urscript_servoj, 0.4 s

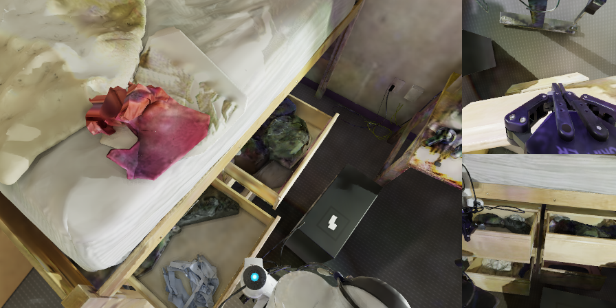R joints 5 29 2 -151 -10 174 9, 363 66 -457, -12 -1 -99, -13 99 0, 0. Camera 392 156 737, 40 -28 -88, -57 -82 0
servoj([0.0824, 0.5042, 0.0393, -2.6272, -0.1806, 3.0394, 0.1506])
rq_move(255)

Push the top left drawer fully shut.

servoj([0.0975, 0.5982, 0.0191, -2.5561, -0.2071, 3.0934, 0.1223])
rq_move(254)
